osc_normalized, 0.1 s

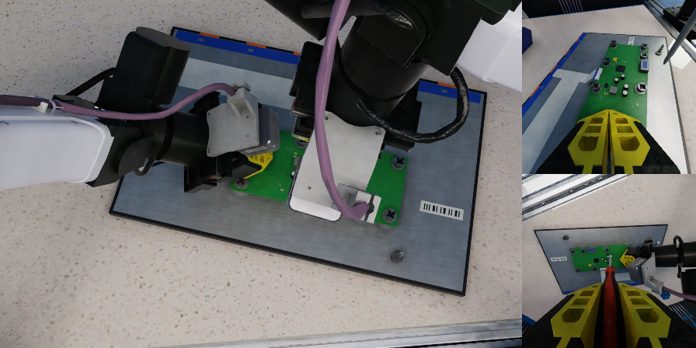R 214 -61 207, 6 12 -99, 32 94 13, 19. L 270 -6 45, 0 -82 -57, -100 4 -7, 0. Camera -19 31 711, 37 -5 -93, -8 -100 2

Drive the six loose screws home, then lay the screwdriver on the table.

[0.005, 0.006, -0.027, -0.012, 0.002, 0.002, 1.00, 0.000, 0.000, 0.000, 0.000, 0.000, 0.000, 1.00]
